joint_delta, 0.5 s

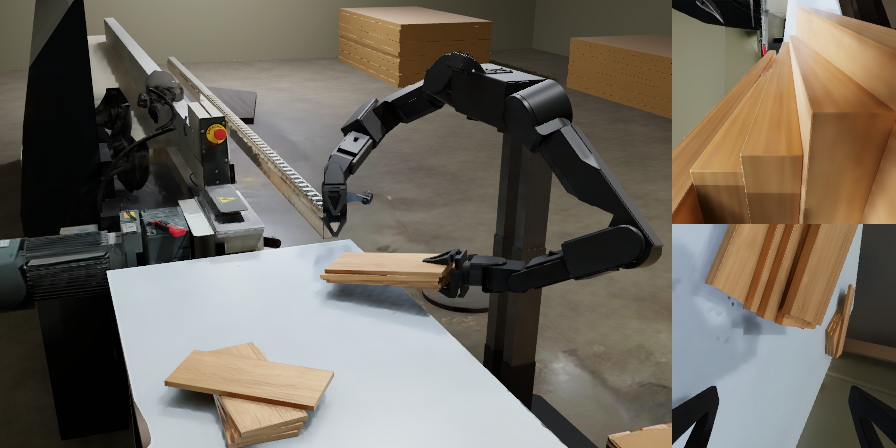R joints -30 59 62 -105 47 10 -27, 359 -171 119, 29 82 -50, 17 47 86, 84. L joints -18 -48 -45 107 -71 22 -8, 230 133 78, 73 -68 -13, -8 10 -99, 57. Camera 1046 1679 835, -33 -88 -34, -94 35 0

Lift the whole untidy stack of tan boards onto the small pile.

R500500500500500500500499 L502498515540501522499459
